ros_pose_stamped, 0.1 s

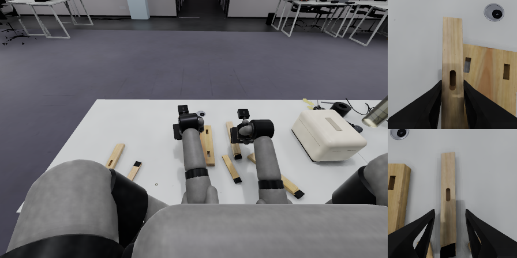R 538 -147 65, 58 1 -81, 3 -100 0, 52. L 558 100 68, 57 10 -82, 17 -98 0, 34. Base. Camera 63 61 613, 69 0 -72, 0 -100 0
right_pose: {position: {x: 0.5375, y: -0.1468, z: 0.0650}, orientation: {x: -0.952, y: -0.012, z: -0.305, w: 0.003}}
right_gripper: {position: 0.0523}
left_pose: {position: {x: 0.5575, y: 0.1004, z: 0.0677}, orientation: {x: -0.949, y: -0.083, z: -0.303, w: 0.026}}
left_gripper: {position: 0.0337}
base: {forward: 0.0000, left: 0.0000, turn_left: 0.000}

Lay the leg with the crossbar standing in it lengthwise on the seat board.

right_pose: {position: {x: 0.5375, y: -0.1468, z: 0.0650}, orientation: {x: -0.952, y: -0.012, z: -0.305, w: 0.002}}
right_gripper: {position: 0.0530}
left_pose: {position: {x: 0.5538, y: 0.0908, z: 0.0634}, orientation: {x: -0.952, y: -0.060, z: -0.299, w: 0.020}}
left_gripper: {position: 0.0203}
base: {forward: -0.0001, left: -0.0001, turn_left: 0.000}
